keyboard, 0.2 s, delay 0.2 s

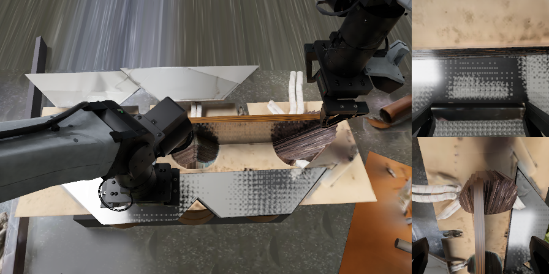R 221 412 307, 0 100 -2, 6 -2 -100, 98. L -90 541 160, 0 100 0, 100 0 4, 83. Camera 563, 4 88 48, 100 -4 0

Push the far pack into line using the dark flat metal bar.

L> a2 r24 w1 x41
